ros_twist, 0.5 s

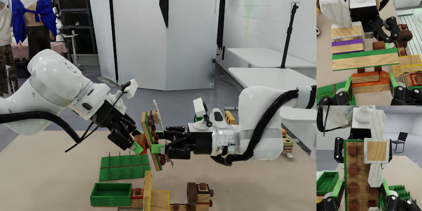R 468 -13 184, 0 100 0, 100 0 0, 64. L 468 20 174, 0 -71 -70, -100 1 0, 64. Camera -138 -20 528, 93 -1 -36, -1 -100 0

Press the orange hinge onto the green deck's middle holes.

right_twist: {linear: {x: 0.000, y: 0.000, z: 0.000}, angular: {x: 0.00, y: 0.00, z: 0.00}}
right_gripper: {position: 0.024}
left_twist: {linear: {x: 0.000, y: -0.022, z: 0.006}, angular: {x: 0.00, y: 0.00, z: 0.00}}
left_gripper: {position: 0.024}
